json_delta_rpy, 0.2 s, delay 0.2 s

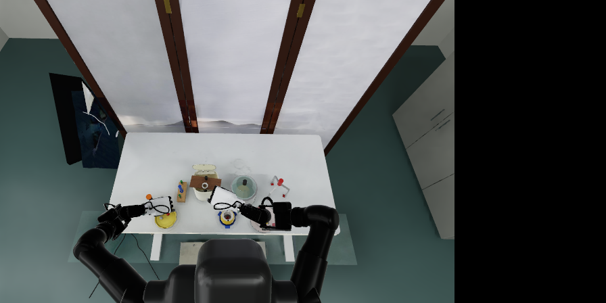R 372 37 180, -4 44 -90, 33 85 40, 24, tips -53 128 177, -58 175 195, -58 128 143, -77 133 132, -96 140 122. L 368 281 10, -10 -4 -99, 31 -95 0, 31, tips 38 113 198, 41 178 210, 43 126 150, 64 130 145, 85 133 139. Camera 22 -6 1269, 49 -1 -87, 0 -100 1

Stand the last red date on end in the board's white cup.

{"right": {"position": {"x": -0.4, "y": 3.3, "z": 5.4}, "rotation": {"roll": 1.4, "pitch": 0.9, "yaw": -0.9}, "grip": 0.34}, "left": {"position": {"x": 0.0, "y": -0.1, "z": 0.3}, "grip": 0.39}}
